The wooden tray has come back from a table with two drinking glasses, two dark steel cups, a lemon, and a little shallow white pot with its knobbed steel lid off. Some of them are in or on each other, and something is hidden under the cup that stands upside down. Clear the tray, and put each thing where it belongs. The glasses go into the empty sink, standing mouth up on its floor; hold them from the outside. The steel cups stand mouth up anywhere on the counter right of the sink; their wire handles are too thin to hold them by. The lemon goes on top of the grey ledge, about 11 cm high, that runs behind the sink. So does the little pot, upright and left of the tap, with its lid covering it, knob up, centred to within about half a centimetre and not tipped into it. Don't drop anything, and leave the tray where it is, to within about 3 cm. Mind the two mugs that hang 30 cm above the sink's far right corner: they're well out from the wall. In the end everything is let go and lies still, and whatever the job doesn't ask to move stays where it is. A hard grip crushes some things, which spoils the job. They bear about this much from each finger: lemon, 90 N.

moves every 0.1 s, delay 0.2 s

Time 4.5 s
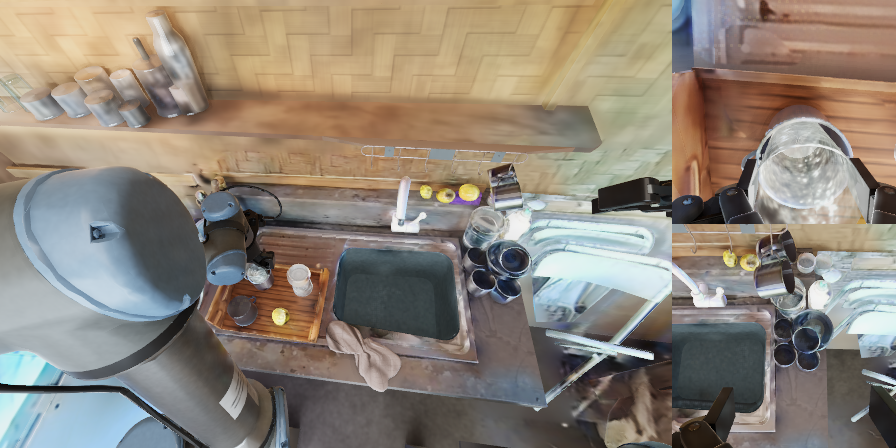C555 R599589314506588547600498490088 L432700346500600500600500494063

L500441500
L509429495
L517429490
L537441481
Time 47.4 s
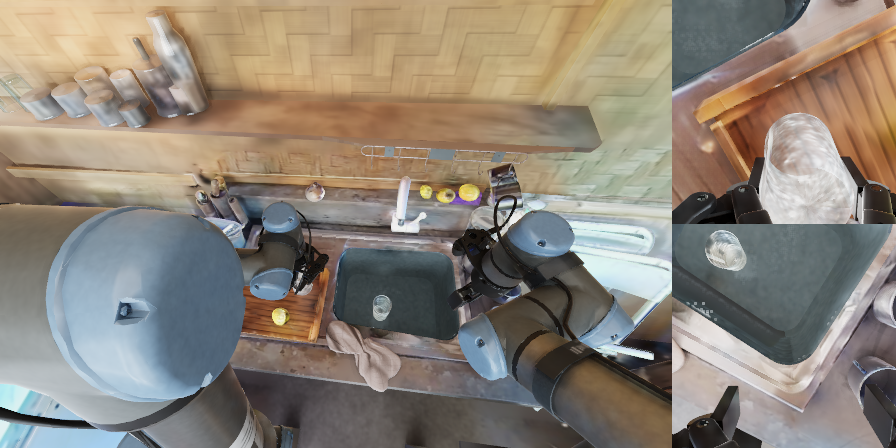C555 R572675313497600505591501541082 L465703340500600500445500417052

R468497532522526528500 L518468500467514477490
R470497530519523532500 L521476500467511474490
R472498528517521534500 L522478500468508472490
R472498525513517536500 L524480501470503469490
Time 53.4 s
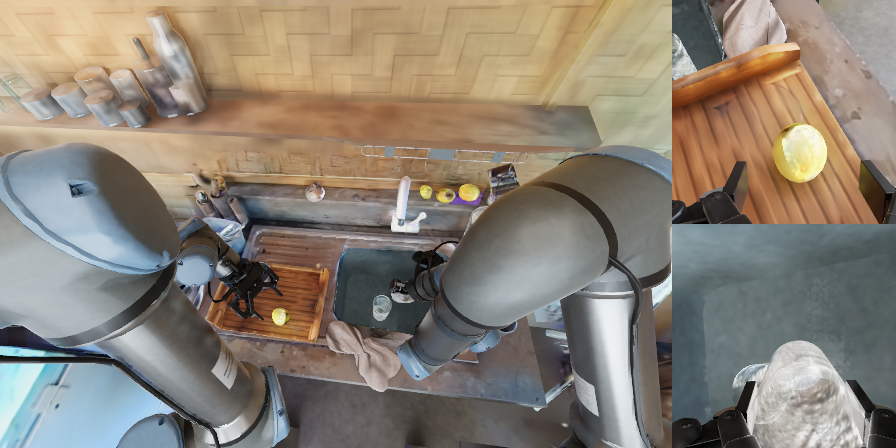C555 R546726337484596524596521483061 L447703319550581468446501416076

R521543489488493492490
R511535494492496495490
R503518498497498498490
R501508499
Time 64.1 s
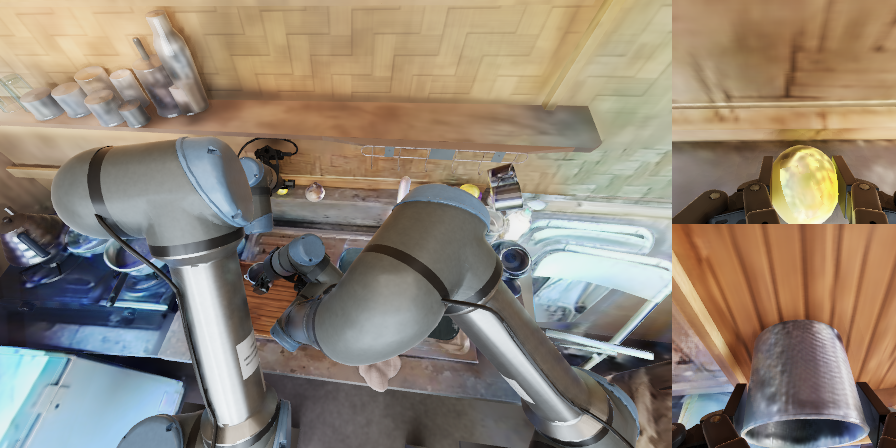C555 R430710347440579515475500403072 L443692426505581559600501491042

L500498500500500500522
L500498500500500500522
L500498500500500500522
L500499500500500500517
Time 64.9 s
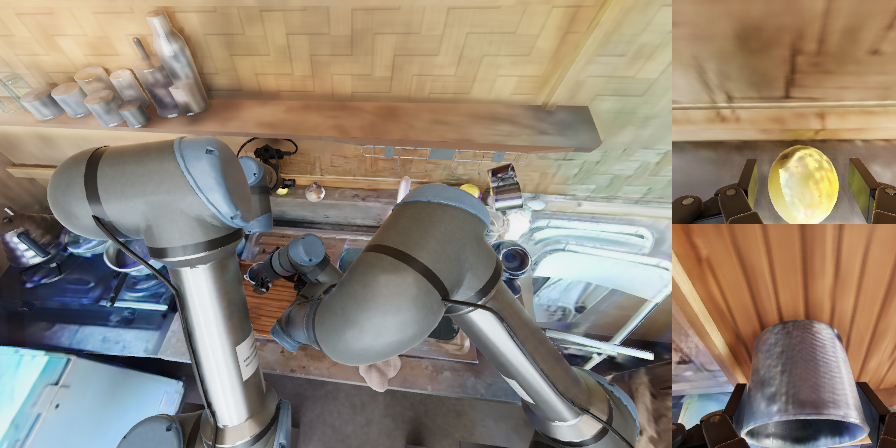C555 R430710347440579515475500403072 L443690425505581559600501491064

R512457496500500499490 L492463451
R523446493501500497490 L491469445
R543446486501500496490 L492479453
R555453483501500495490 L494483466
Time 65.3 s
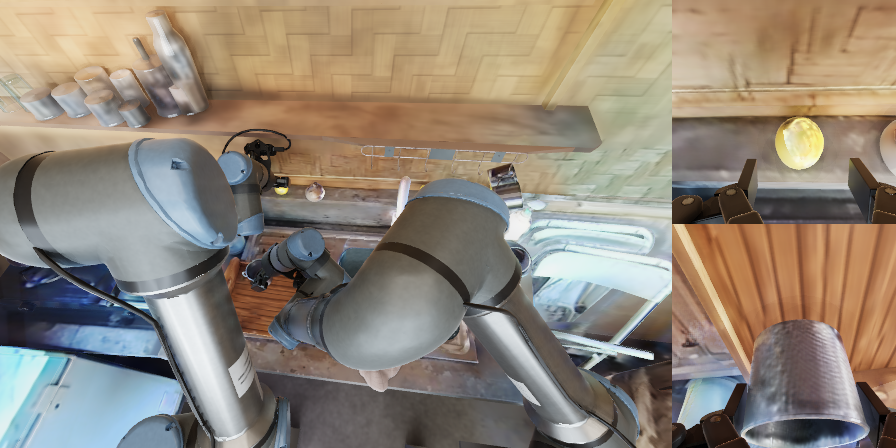C555 R432701346441579515475500403072 L441677412505581559600501491064

R567466479501500495490 L497492485
R569470479501500494490 L499497493
R572479478500500495490
R573481477500500495490
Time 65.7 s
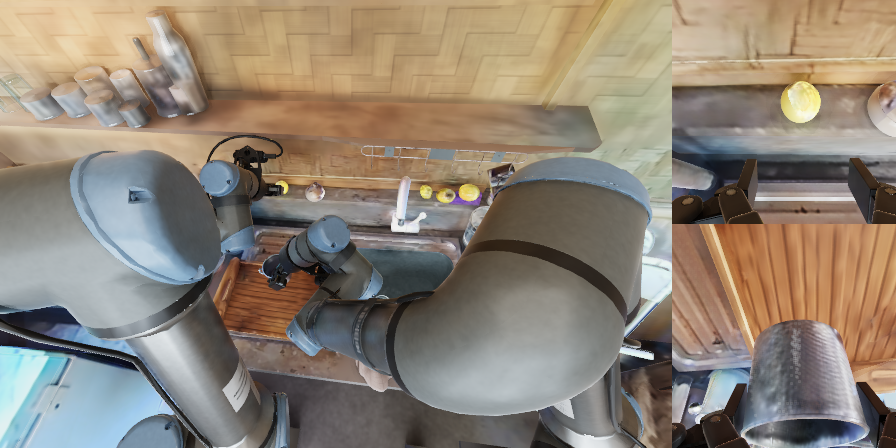C555 R452685339446583516475502403072 L439671401505581559600501491064

R574486476499500495490
R573488476499500495490
R574491476498500496490
R574493476498500497490
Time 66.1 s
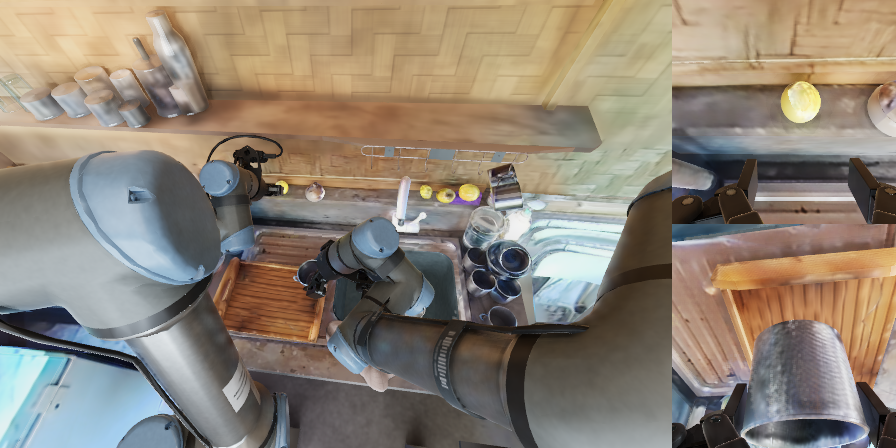C555 R475679331451586516476504403072 L439671401505581559600501491064

R574496476498500498490
R574498476498500498490
R574500475498500500490
R574500475497500500490
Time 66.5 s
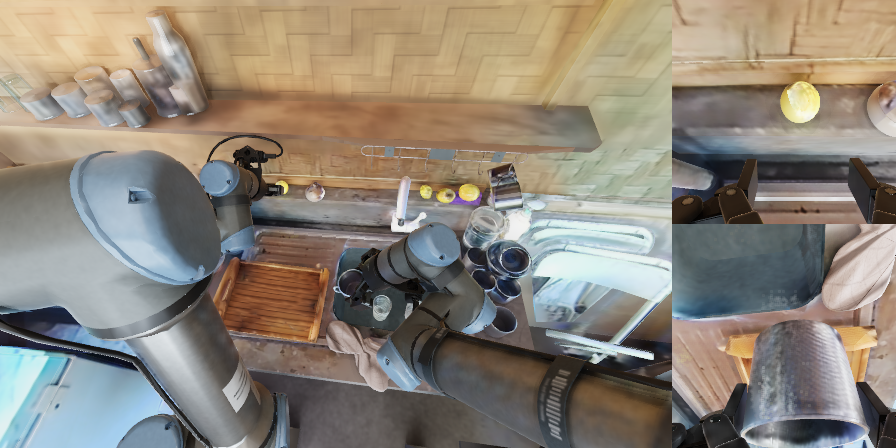C555 R502677323455589513476502403072 L439671401505581559600501491064

R573503475498500502490
R573504476498500502490
R573507475499501504490
R573507476499501504490
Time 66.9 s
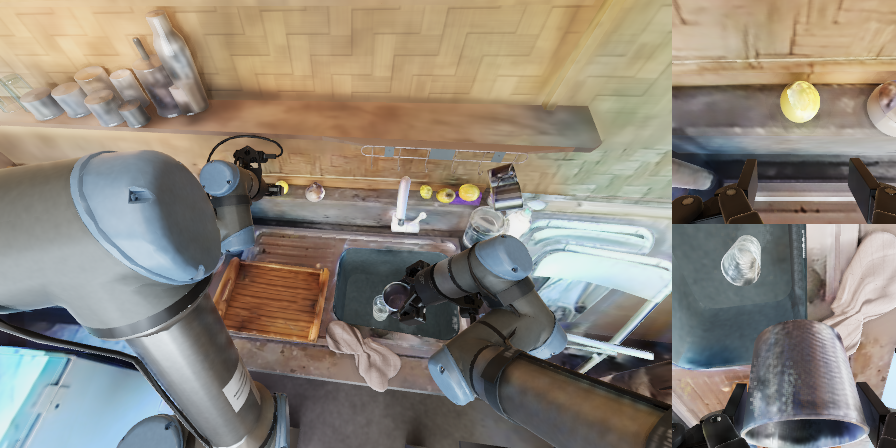C555 R532678313455589510476499403072 L439671401505581559600501491064

R573511475500502504490
R573512476501502504490
R572516476501502505490
R571517476502502506490
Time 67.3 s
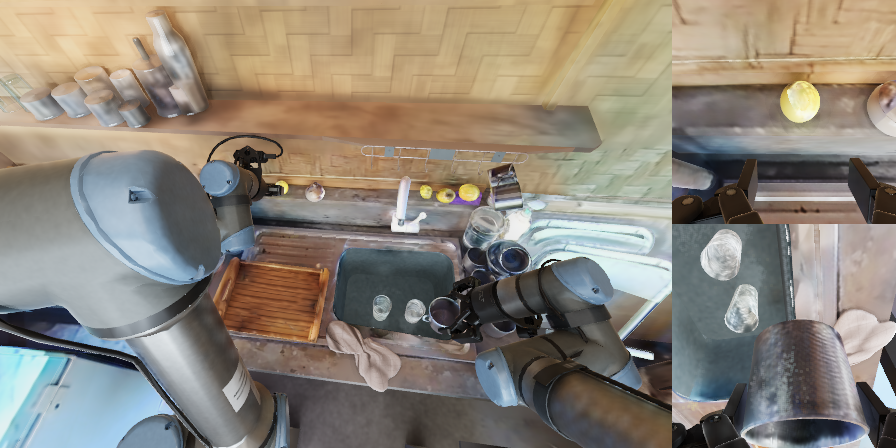C555 R558681304451587510474497403072 L439672401505581559600501491064

R569522476502502505490
R569524477503502505490
R566532479503502504490
R564537480503503504490
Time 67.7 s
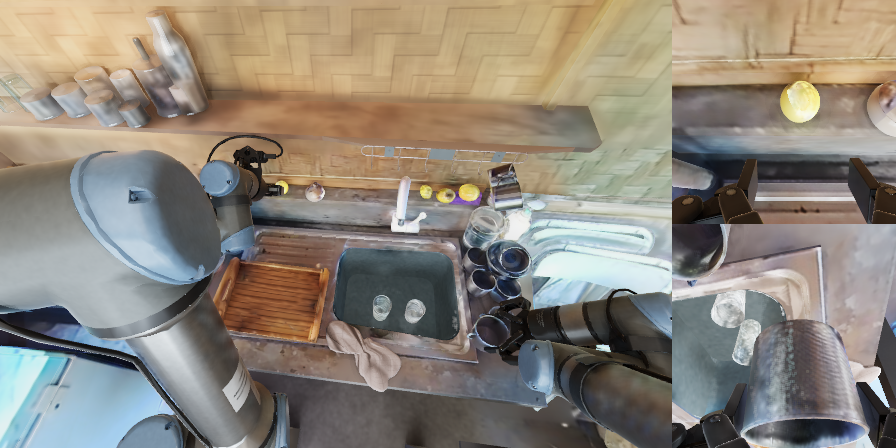C555 R584688295446583513472497404072 L439672401505581559600501491064

R550547484502503504490
R539551488502502503490
R520546493
R510535497
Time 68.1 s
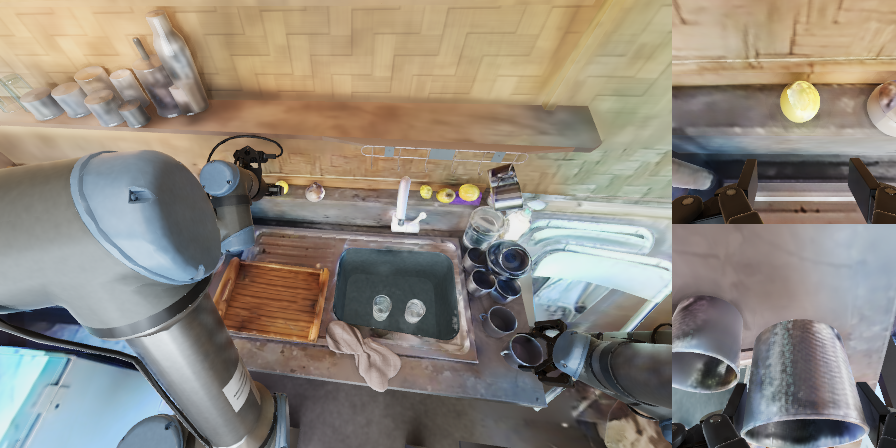C555 R605702288442580518469499405072 L439672401505581559600501491064

R502518499
R501508500
hold
hold
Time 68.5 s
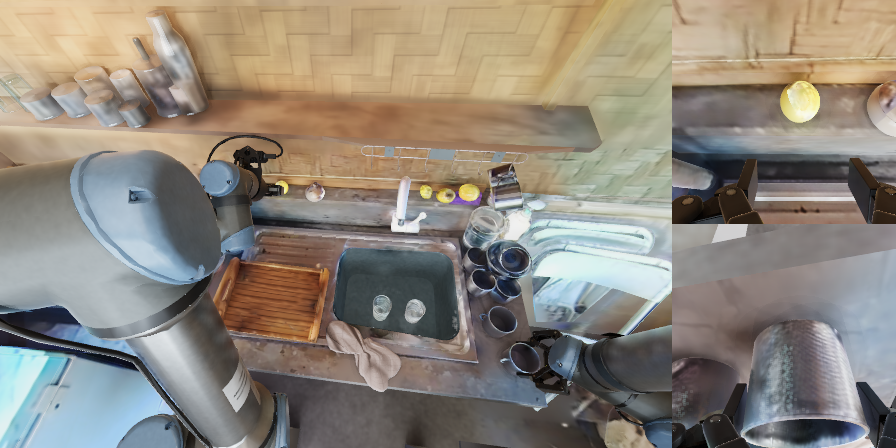C555 R609713287442579518469499405072 L439672401505581559600501491064

hold
R500500500501501501490
R501501500
R500502500
R500502500
R500502501
R500502500
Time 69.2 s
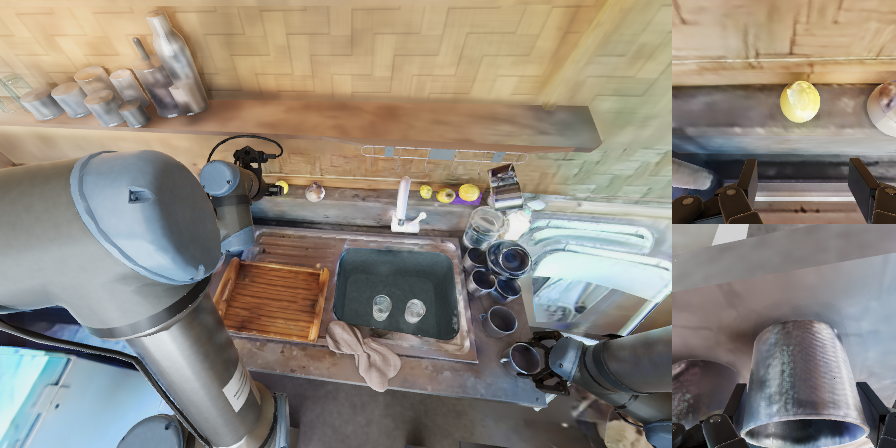C555 R609714287441578520468500405072 L439672401505581559600501491064

R500503500
R500502500
R500502501
R500500500
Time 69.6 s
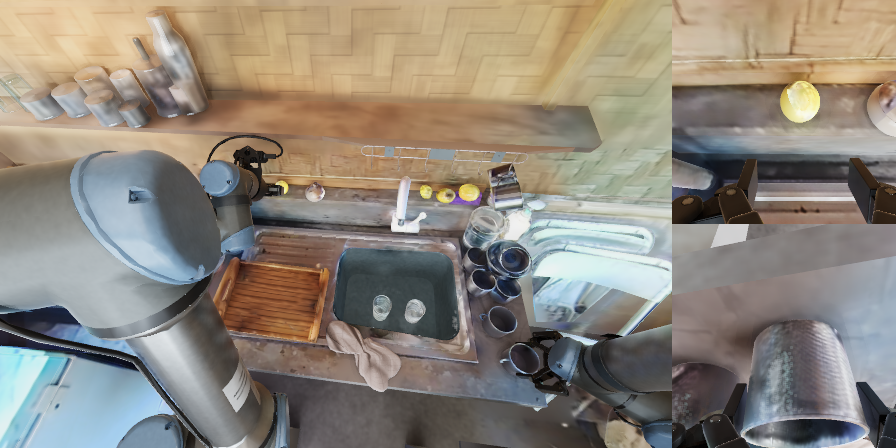C555 R609715287441579520468500405072 L439672401505581559600501491064

hold
R500499499
hold
R500499499500500500516
R500499500500500500516
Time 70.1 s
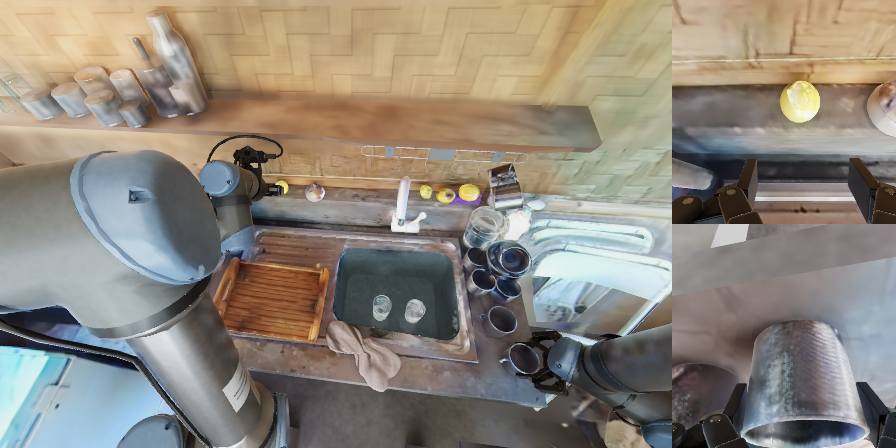C555 R609715287441578520468500405072 L439672401505581559600501491064

R501498500500500500516
R501498500500500500511
R503491499
R506485499
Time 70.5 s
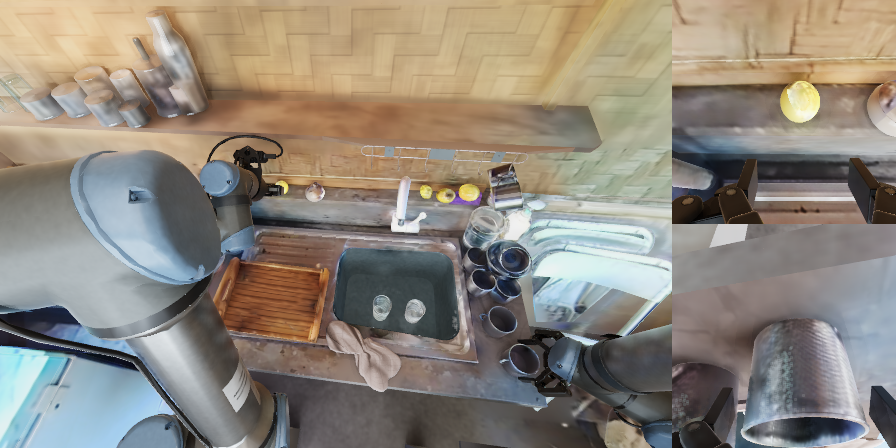C555 R609715287441578519468500405088 L439672401505581559600501491064

R512469499
R517459499
R520451501
R521452501
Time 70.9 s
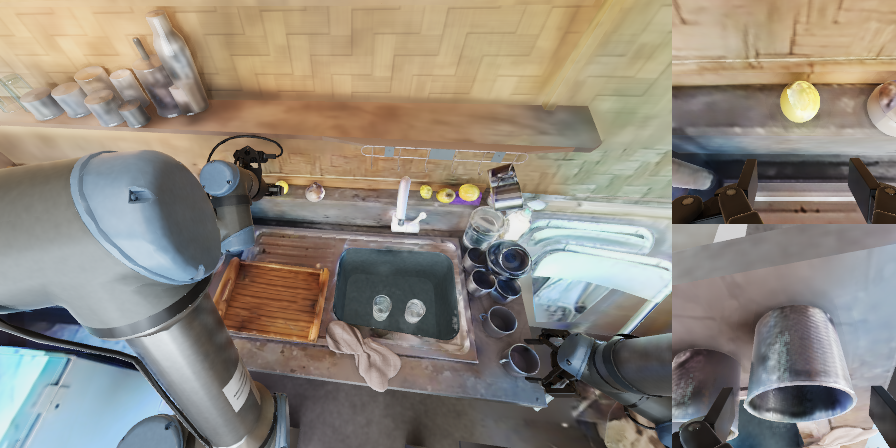C555 R611708286441578519468499405088 L439672401505581559600501491064

R517462502
R513472501
R506487501
R503494500
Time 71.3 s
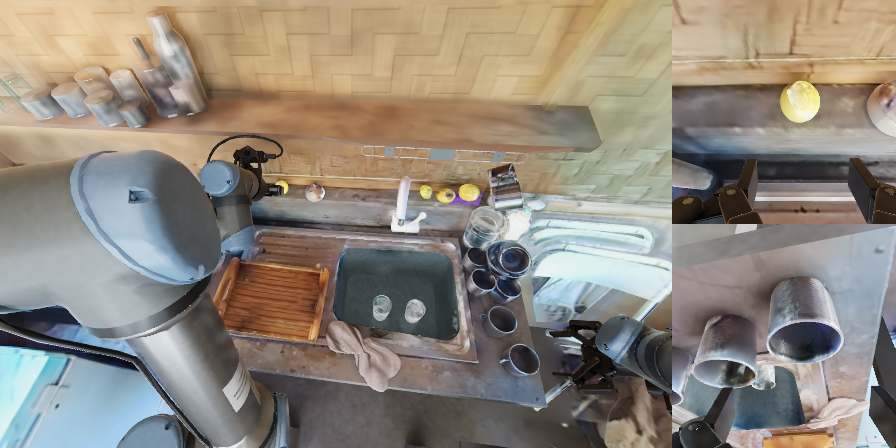C555 R618692286441578519468499405088 L439672401505581559600501491064

hold
hold
hold
hold
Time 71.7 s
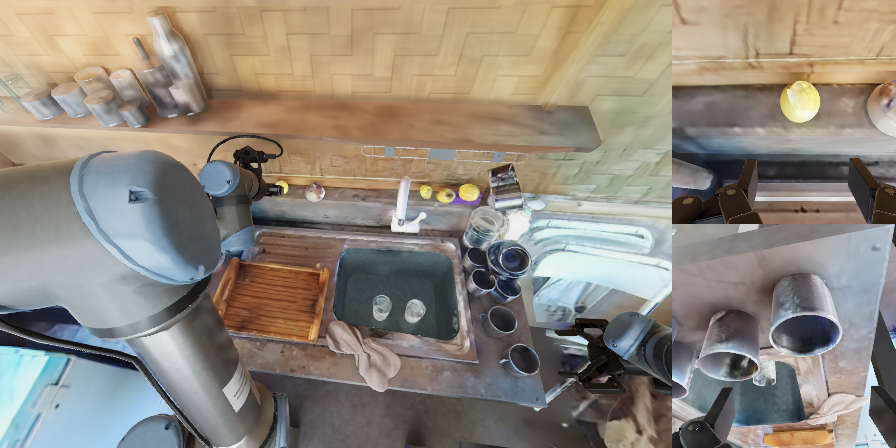C555 R619690286441578519468500405088 L439672401505581559600501491064

hold
hold
hold
hold
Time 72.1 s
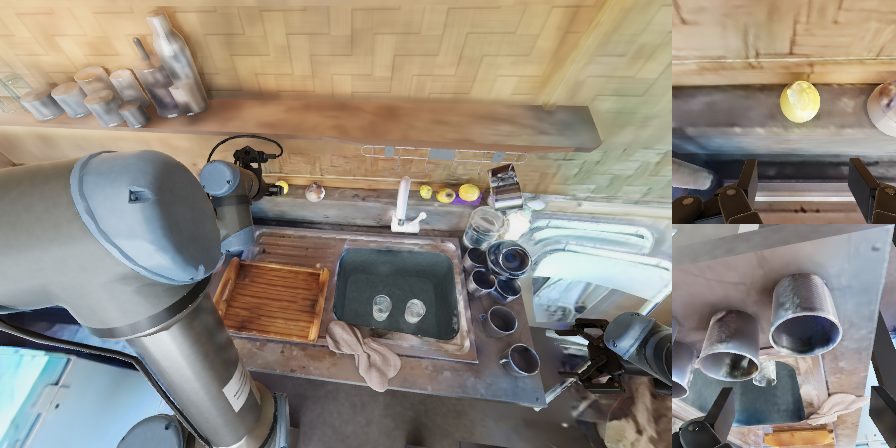C555 R619690286441578519468500405088 L439672401505581559600501491064

hold
hold
hold
hold
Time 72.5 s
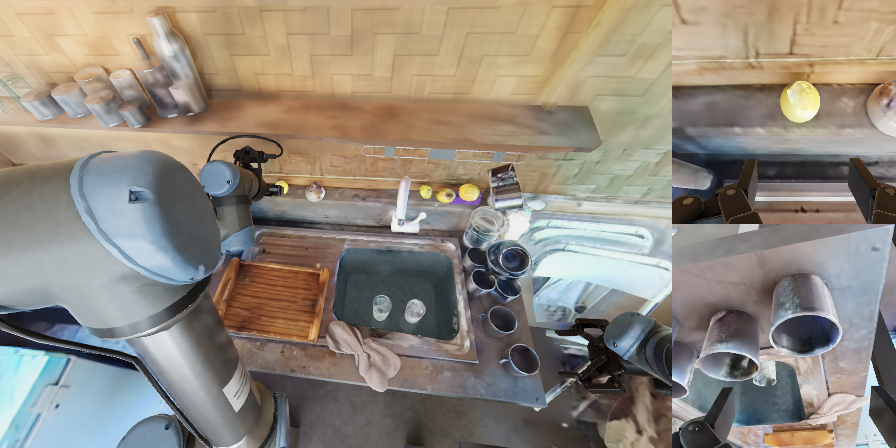C555 R619690286441578519468500405088 L439672401505581559600501491064

done
